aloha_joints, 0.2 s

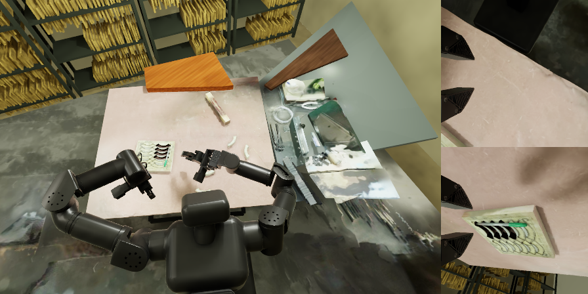R joints -58 -31 74 -99 44 -1 35, 516 115 110, 47 69 -56, 11 58 81, 33. L joints -133 63 -127 -129 -79 -79 -1, 302 292 132, 0 0 -100, 87 50 0, 39. Camera -128 -48 1300, 50 -3 -87, -8 -100 -1
[-2.316, 1.095, -2.213, -2.257, -1.378, -1.383, -0.015, 0.38, -1.005, -0.537, 1.285, -1.721, 0.767, -0.022, 0.609, 0.32]

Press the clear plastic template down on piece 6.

[-2.316, 1.095, -2.213, -2.257, -1.378, -1.383, -0.015, 0.39, -0.972, -0.733, 1.244, -1.880, 0.730, -0.058, 0.595, 0.38]
